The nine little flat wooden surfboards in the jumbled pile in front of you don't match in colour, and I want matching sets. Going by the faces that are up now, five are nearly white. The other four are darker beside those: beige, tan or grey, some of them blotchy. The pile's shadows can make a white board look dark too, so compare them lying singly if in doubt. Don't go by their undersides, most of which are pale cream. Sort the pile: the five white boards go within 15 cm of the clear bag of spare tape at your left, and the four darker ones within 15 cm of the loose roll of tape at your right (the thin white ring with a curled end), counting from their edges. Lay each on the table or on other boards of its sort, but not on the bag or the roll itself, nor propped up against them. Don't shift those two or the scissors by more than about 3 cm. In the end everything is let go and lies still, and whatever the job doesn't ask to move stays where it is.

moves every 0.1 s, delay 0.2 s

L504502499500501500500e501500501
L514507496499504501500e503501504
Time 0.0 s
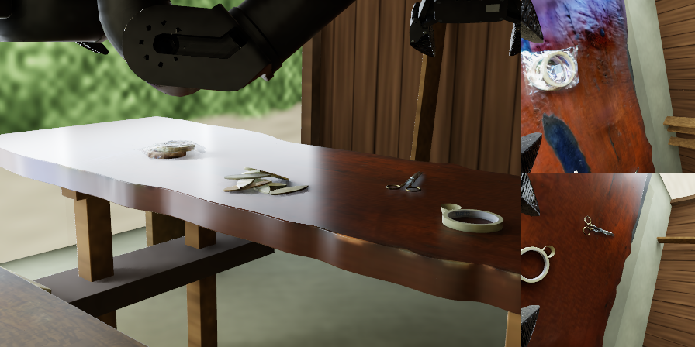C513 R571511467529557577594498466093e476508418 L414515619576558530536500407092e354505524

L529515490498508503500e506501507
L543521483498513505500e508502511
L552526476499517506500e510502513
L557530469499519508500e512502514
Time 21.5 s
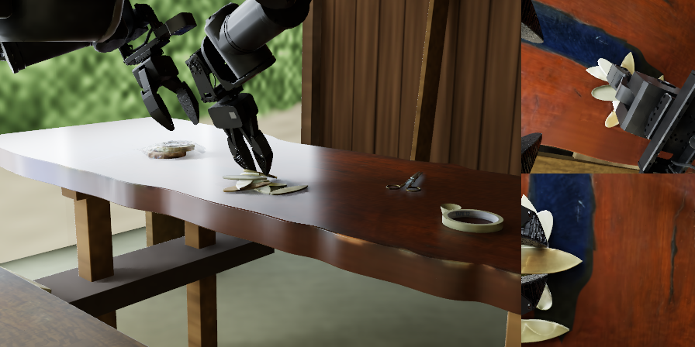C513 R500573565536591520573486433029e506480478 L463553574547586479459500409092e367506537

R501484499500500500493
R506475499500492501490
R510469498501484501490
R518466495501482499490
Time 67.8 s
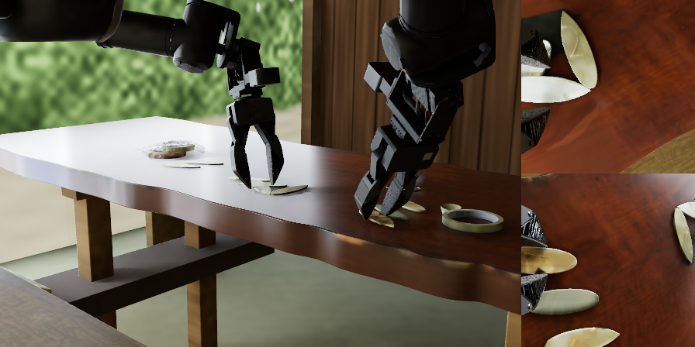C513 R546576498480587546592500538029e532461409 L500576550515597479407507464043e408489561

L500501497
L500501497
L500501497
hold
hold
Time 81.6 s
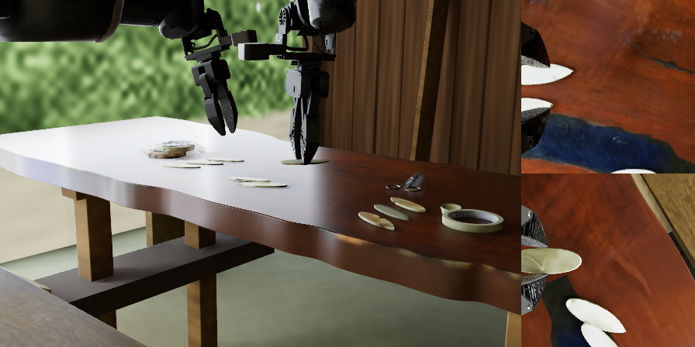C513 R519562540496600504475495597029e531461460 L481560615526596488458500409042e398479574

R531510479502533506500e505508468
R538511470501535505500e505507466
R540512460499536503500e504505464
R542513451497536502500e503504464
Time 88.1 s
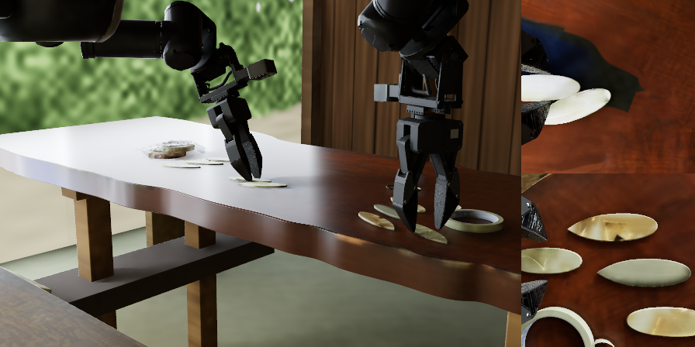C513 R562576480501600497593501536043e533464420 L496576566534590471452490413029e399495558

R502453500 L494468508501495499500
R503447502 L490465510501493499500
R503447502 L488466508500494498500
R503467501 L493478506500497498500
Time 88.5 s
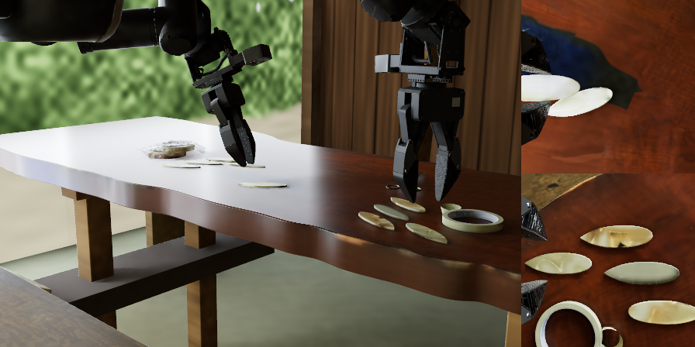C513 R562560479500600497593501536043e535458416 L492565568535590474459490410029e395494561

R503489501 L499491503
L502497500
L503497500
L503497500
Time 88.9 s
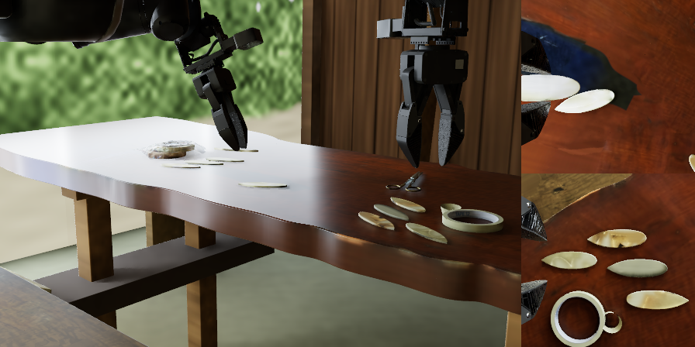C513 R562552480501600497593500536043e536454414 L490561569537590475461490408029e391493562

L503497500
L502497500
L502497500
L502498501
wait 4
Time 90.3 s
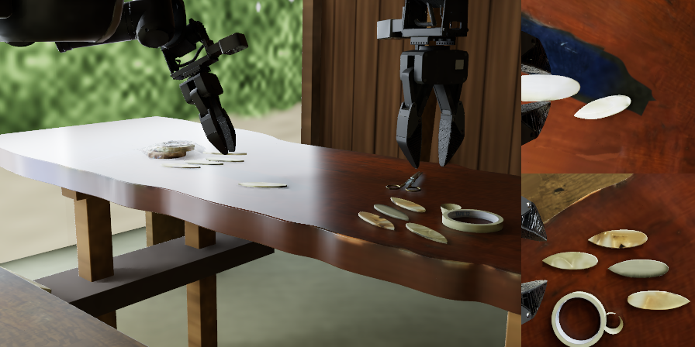C513 R562552480501600497593500536043e536454414 L480565576539589476462492408029e381494561

L425514536507500502500e443487492
L439507527506501502500e456486494
L461503516504501501500e472490496
L482501507e488495498
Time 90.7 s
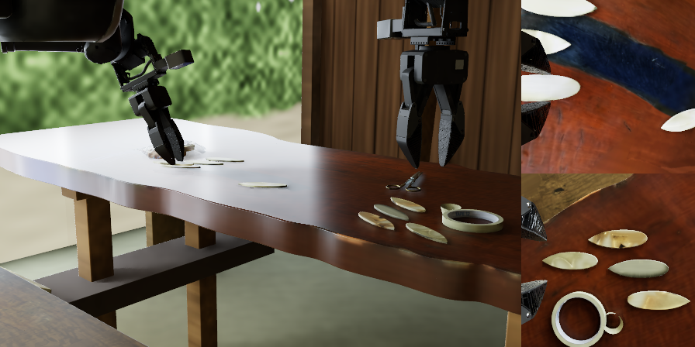C513 R562552480501600497593500536043e536454414 L449572592539591484463499407029e358492558

L496500501
hold
hold
hold
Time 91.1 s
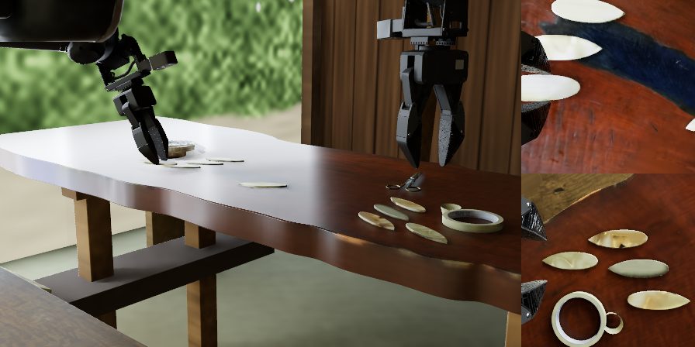C513 R562552480501600497593500536043e536454414 L445572594538591485463500407029e353490557

L499503500
L499505500
L499506500
L499506499
L500505500
L500505500
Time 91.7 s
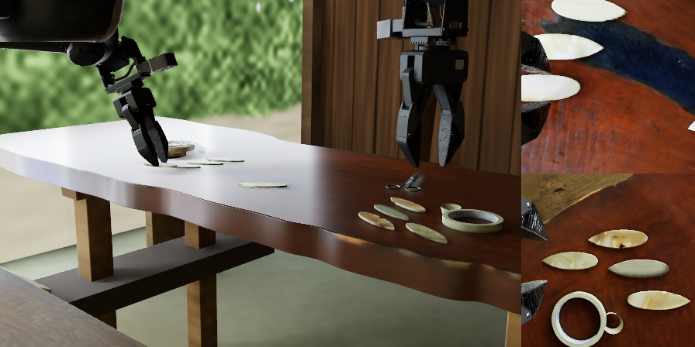C513 R562552480501600497593500536044e536454414 L444574594538591485463500407029e353490557

L500506500
L500505500
L500503500
hold
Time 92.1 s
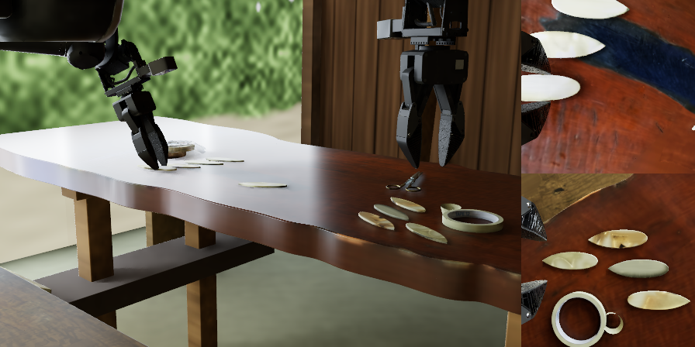C513 R562552480501600497593500536044e536454414 L444576594538591485463500407029e354491556

hold
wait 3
L500500500500500500514
L500500500500500500514
L500499500500500500511
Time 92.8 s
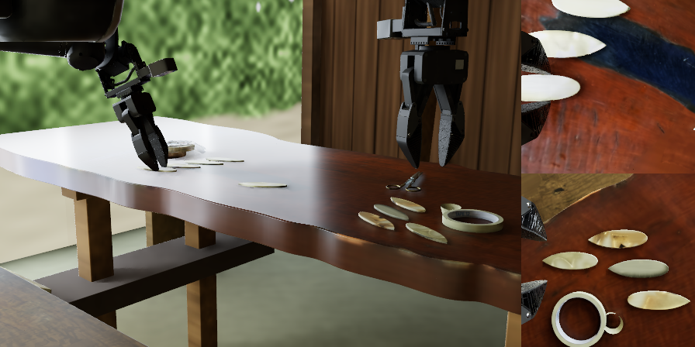C513 R562552480501600497593500536044e536454414 L444576593538591485463500407030e354491556

hold
L500492500
L500484500
L505475498500493500500
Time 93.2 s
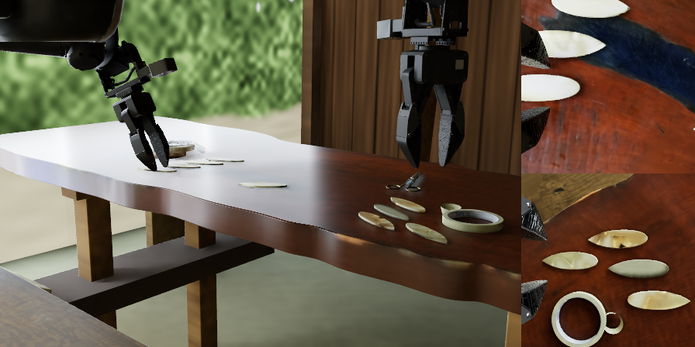C513 R562552480501600497593500536044e536454414 L444575593538591485463500407042e354491556

L509471495500487500500
L516469490500486499500
L518469489500486499500
L513480492500492499500
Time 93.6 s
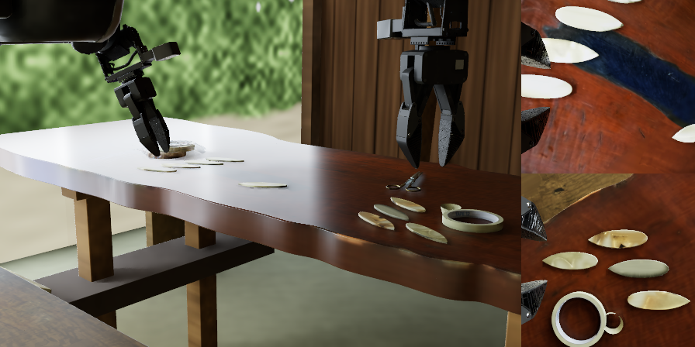C513 R562552480501600497593500536044e536454414 L446566593539592490475500403042e354491556

L507491497
hold
hold
hold
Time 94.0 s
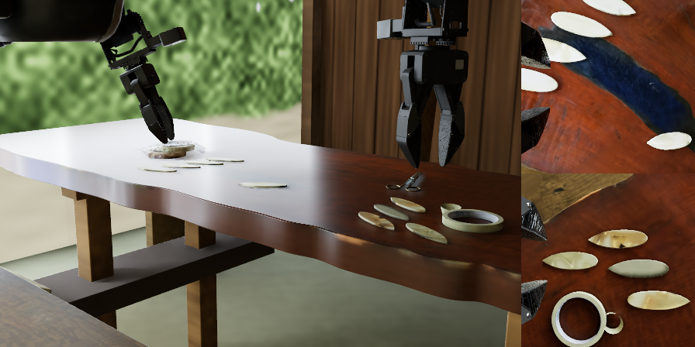C513 R562552480501600497593500536044e536454414 L450560590540591494485500401042e357493555

L507504497e504503498
L524513488499498498500e518512494
L547524474497497496500e534520489
L568528459495498495500e551524485
L583525448496500495500e563522483
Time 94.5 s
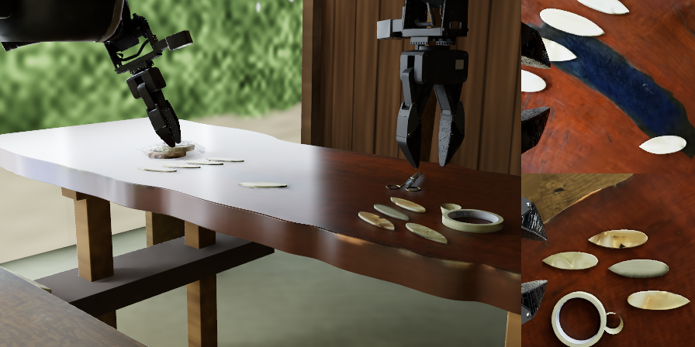C513 R562552480501600497593500536044e536454414 L459565587543590495488500401042e365497552

L588517440497502496500e568516482
L582507440499504497500e564509483
L567499450501504497500e552503486
L541497467501503498500e533500491
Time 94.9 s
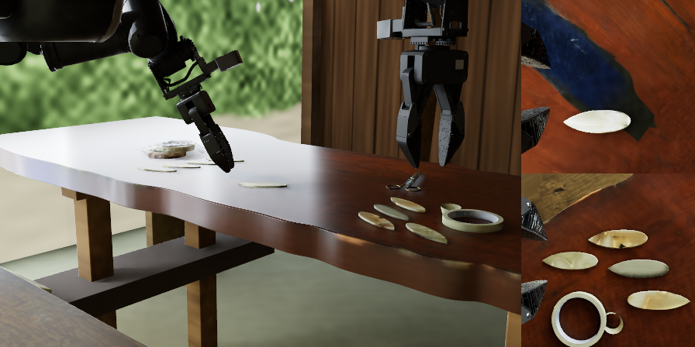C513 R562552480501600497593500536044e536454414 L488572568547588492487498401042e384503547

L516499486e514499496
L502501498
L499502501
hold
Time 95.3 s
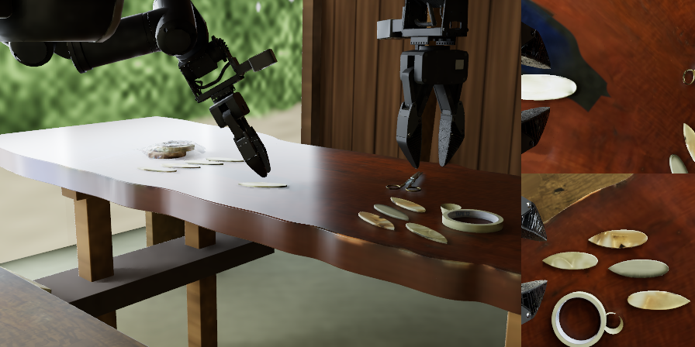C513 R562552480501600497593500536044e536454414 L503571557549587491484499401042e397504543

hold
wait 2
L500502500
L500504500
L500505499
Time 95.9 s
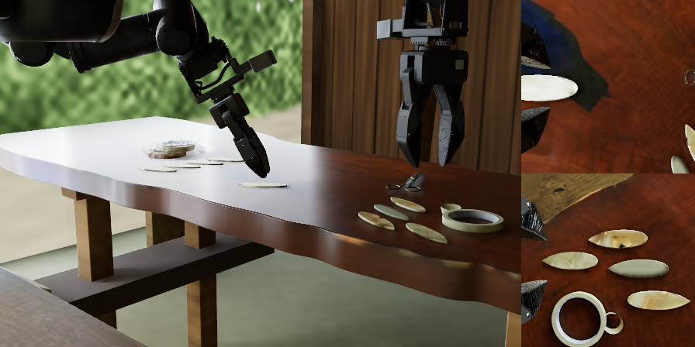C513 R562552480501600497593500536044e536454414 L503572557549587491484499401042e397504543

L499505498
L499506498
L499506499
L499506499e499498505
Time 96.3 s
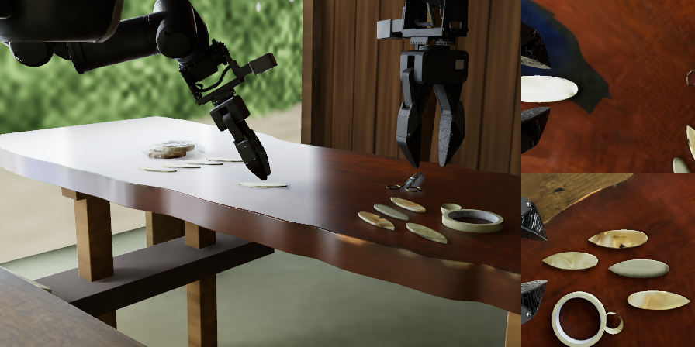C513 R562552480501600497593500536044e536454414 L503573557549587492484500401042e397504543

L499505499e499498505
L498505502
L499505501
L499506500
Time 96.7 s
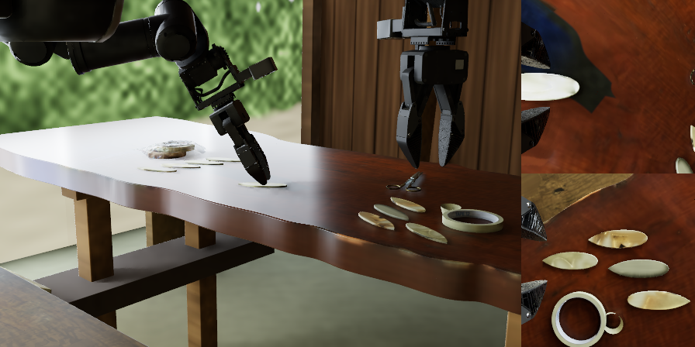C513 R562552480501600497593500536044e536454414 L503575557549586491484499401042e396504544

L499505499
L499503498
L499502498
L499502499
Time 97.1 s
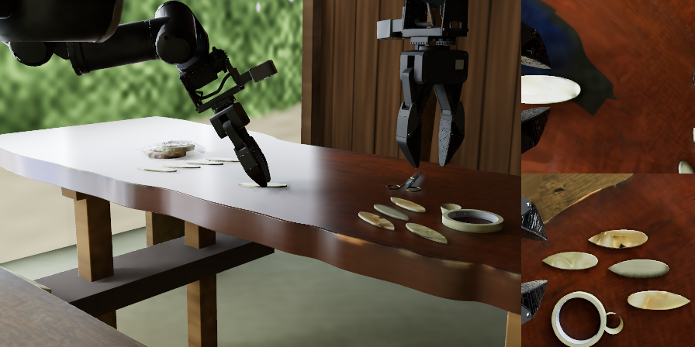C513 R562552480501600497593500536044e536454414 L503576557549587491484499401042e396504544

L499501499e499498504
hold
hold
hold
hold
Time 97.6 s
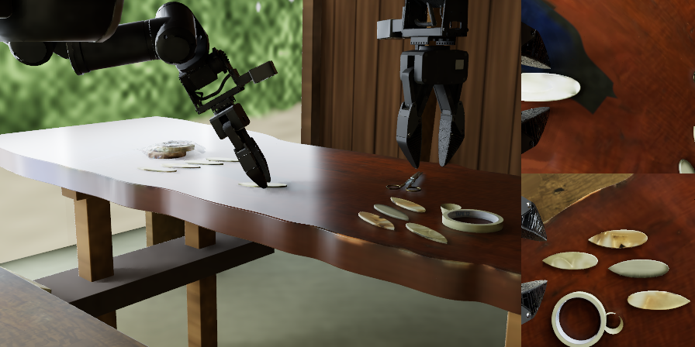C513 R562552480501600497593500536044e536454414 L503577557549587491484499401042e396504544

hold
L499500500500500500481
L500500500500500500481
L500501499500500500486
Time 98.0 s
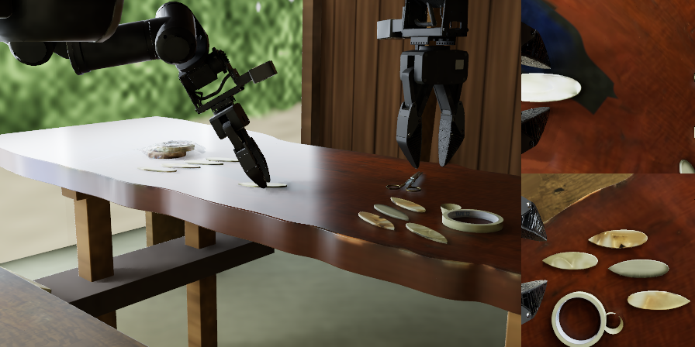C513 R562552480501600497593500536044e536454414 L503577557549587491484499401040e396504544

L500501499500500500495
L500501499500500500495
L499501499500500500495
L499501499500500500505
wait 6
L500493499
L500485499
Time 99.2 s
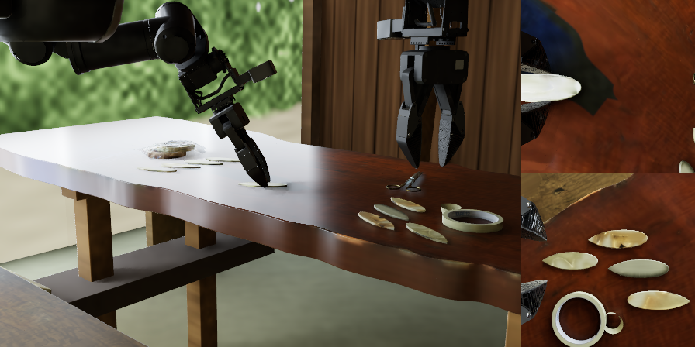C513 R562552480501600497593500536044e536454414 L503576557550586492484500401029e396503545

L498474503500506500500
L495467509500511499500
L491465517502513499500
L488465516502513499500
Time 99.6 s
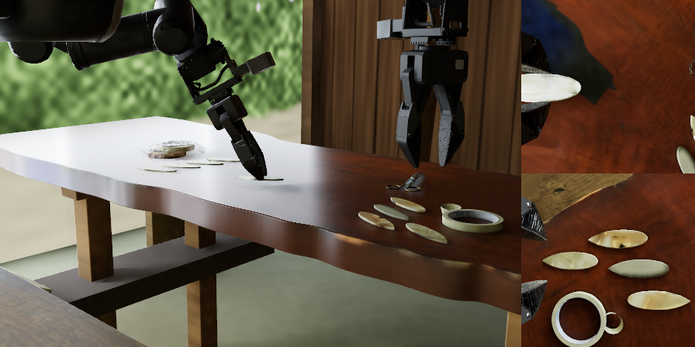C513 R562552480501600497593500536044e536454414 L500569557547587486477497403029e394501550

L494477511502507499500
L500490507
L503497500
L503497501
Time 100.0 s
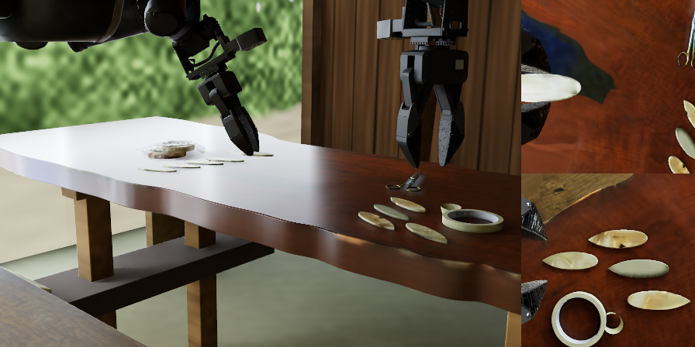C513 R562552480501600497593500536044e536454414 L496561560546587482466498406029e391496559

L503497501
L503497501
L502498501
hold
hold
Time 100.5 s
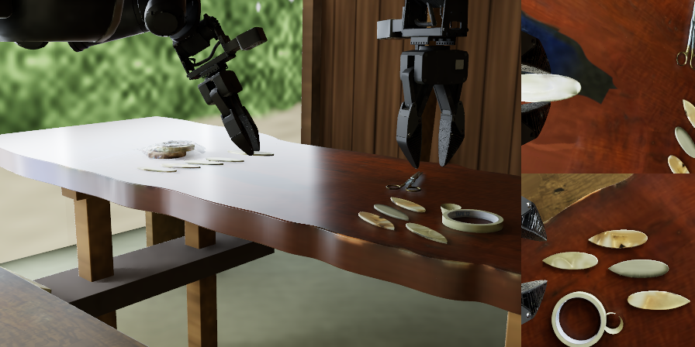C513 R562552480501600497593500536044e536454414 L497561560546587482466499406029e391496559

hold
L498501504e496500500
L489507513498499499500e486501500
L473517527496497499500e471502500
L454526542495495499500e458501499
L440527552496495499500e450498499
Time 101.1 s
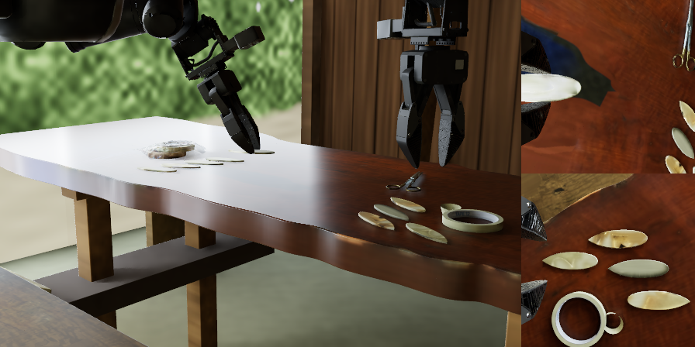C513 R562552480501600497593500536044e536454414 L495561563548586481466498406029e387496559

L426525559497495500500e446493498
L416520561499496501500e445488498
L410514560502498502500e446483499
L410506555504500502500e451479499
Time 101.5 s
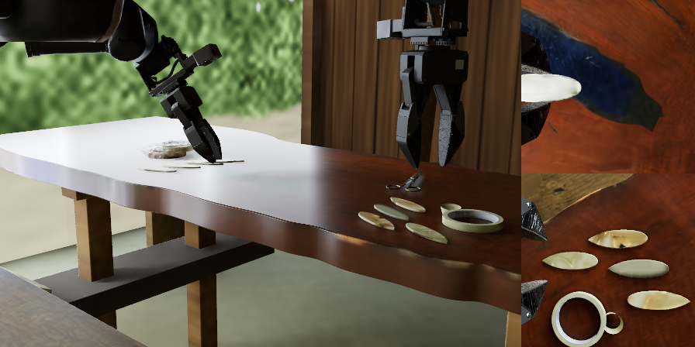C513 R562552480501600497593500536044e536454414 L472570583552583478470494405029e368494559

L416498547504502502500e457477500
L427494538504503503500e466477501
L444493528504503503500e476481501
L466495516502502502500e486488501
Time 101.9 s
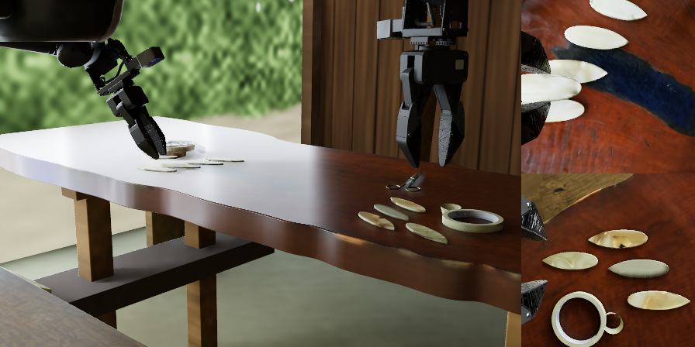C513 R562552480501600497593500536044e536454414 L436570605550585482466499406029e350486558

L484499506e494495500
L495500501
L498501499
L498501499
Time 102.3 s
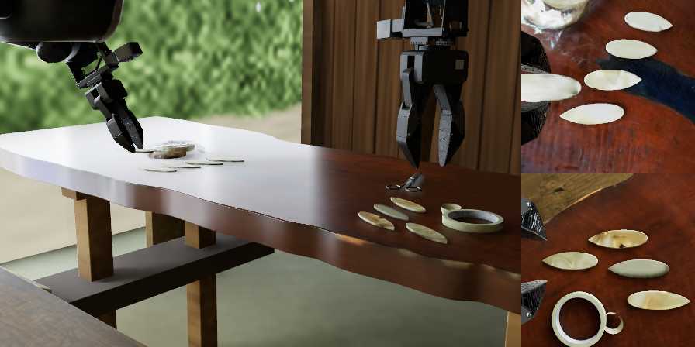C513 R562552480501600497593500536044e536454414 L429568610548586483465501406029e345482559

L498501499
L498501500
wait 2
L499502500
L500504500
L500505500
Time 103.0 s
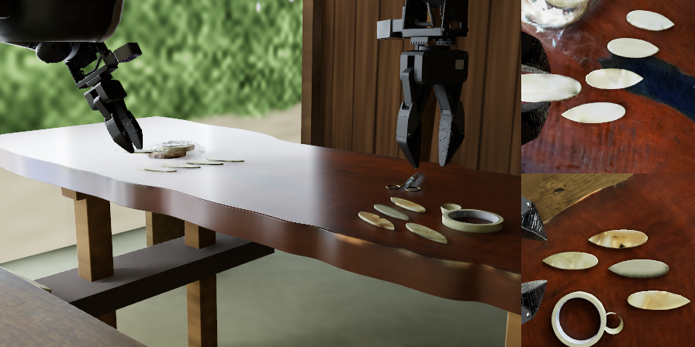C513 R562552480501600497593500536044e536454414 L428569609548586482465500406029e345482559

L501505500
L501505500
L501504500
L501504500
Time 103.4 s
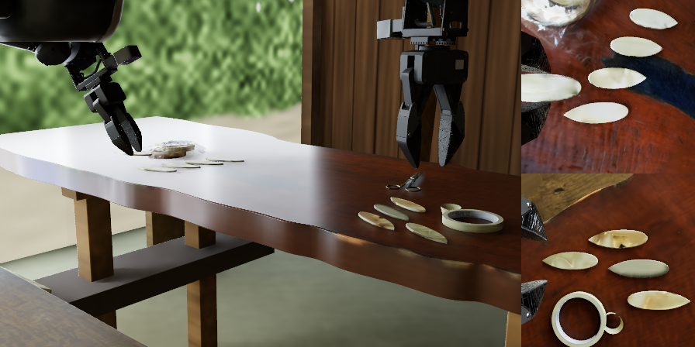C513 R562552480501600497593500536044e536454414 L428570609548586482465500406029e345483559

L502504500
L502505500
L501505500
L501505500
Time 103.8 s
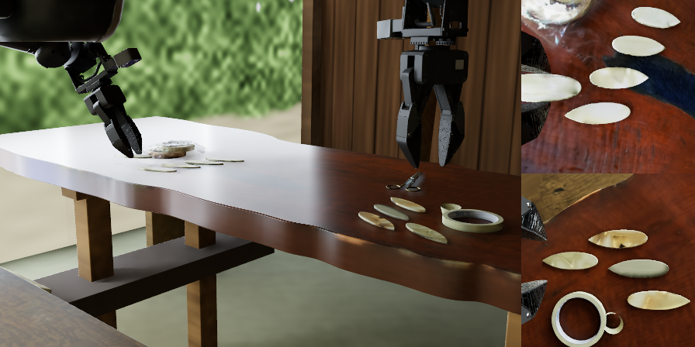C513 R562552480501600497593500536044e536454414 L428572609548586482465500406029e346483558

L501504500
L502504500
L501504501
L501505500
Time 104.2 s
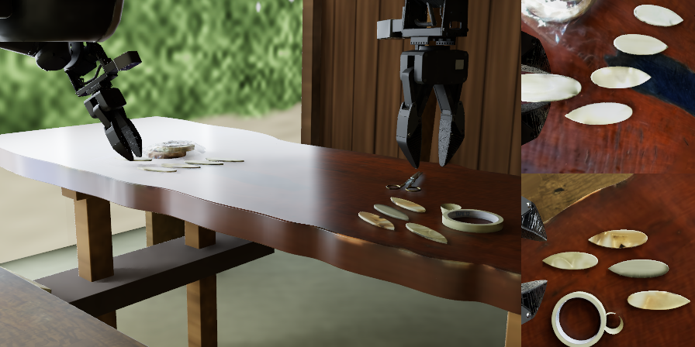C513 R562552480501600497593500536044e536454414 L428573609548586482465500406029e346484558

L501505500
L502505500
L502504500
L501502500
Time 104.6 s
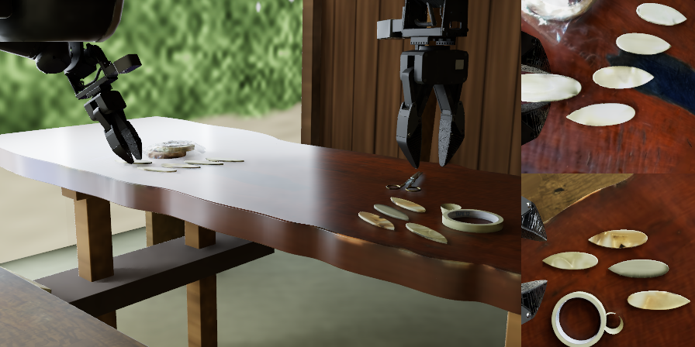C513 R562552480501600497593500536044e536454414 L427575609548586482465500406029e347485558

hold
hold
hold
L501500500500500500514
L501500500500500500514
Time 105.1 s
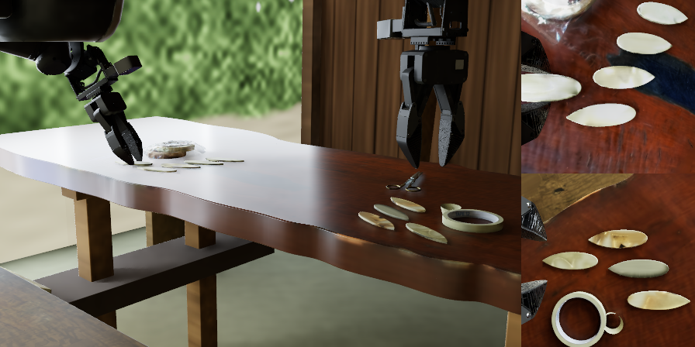C513 R562552480501600497593500536044e536454414 L428576609548586482465500406029e348485558

L501500500500500500511
hold
L500492500
L500484500
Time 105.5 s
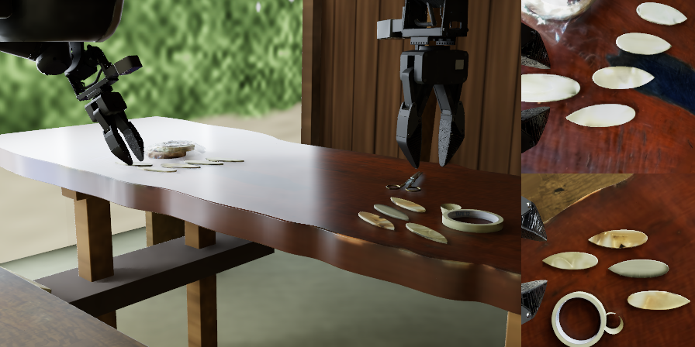C513 R562552480501600497593500536044e536454414 L428576609548586482465500406042e347484558

L500466501
L499454501
L500447502
L499447501
